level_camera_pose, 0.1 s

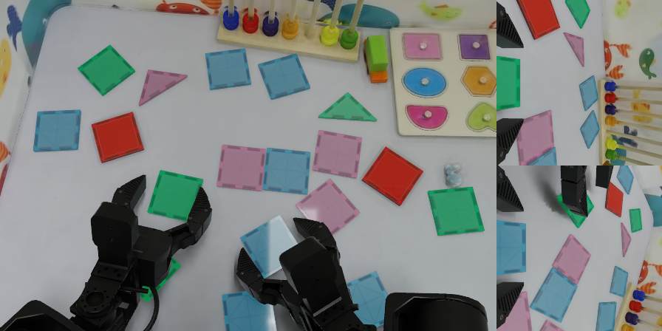R 34 715 144, -38 67 64, 86 0 50, 87. L -118 712 226, 18 53 83, 98 0 -22, 87. Camera 752, 0 94 34, 100 0 0
R508679286462567564586500550087 L470678307518553583598500478087

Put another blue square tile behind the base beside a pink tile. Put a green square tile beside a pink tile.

R508680286463567564587500550088 L470680307518553583598500478088
